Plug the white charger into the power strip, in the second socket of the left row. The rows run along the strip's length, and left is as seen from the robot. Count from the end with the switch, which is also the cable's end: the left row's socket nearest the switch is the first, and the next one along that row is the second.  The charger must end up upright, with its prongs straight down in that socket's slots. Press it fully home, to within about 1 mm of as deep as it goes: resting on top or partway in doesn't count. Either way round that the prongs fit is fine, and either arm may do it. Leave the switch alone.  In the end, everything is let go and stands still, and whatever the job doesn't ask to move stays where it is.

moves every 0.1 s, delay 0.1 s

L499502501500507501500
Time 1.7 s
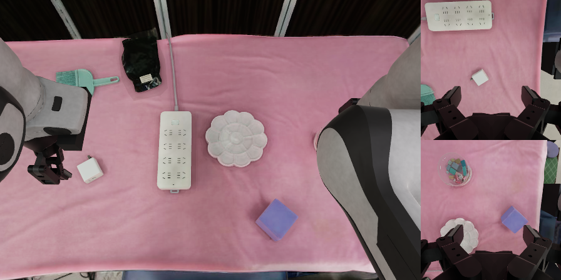C568 R561639298501600501500501400085e560554179 L436640299499600500499500400085e436554181

L498505501499513503500
L496509502498520505500
L495512503496525506500
L494514504492530506500
L493515504489534508500
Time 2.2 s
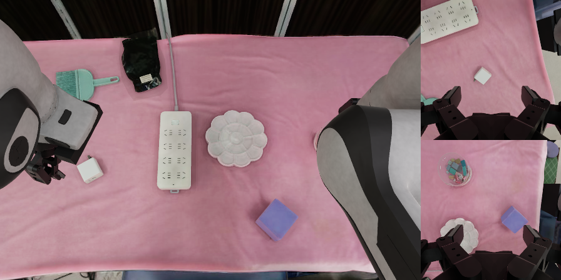C568 R561639298501600501500501400085e560554179 L434644299490599496460492409085e434552187

L492516505483538509500
L492517504479539509500
L491517504475537509500
L491517506473535509500
L492516504471534509500
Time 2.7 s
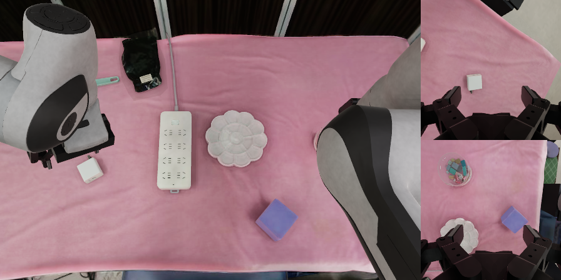C568 R561639298501600501500501400085e560554179 L430654300465590473416457466085e435548209

L493517505469532508500
L493517505468531508500
L492517505468531507500
L493518506468531507500
L492518505468531506500
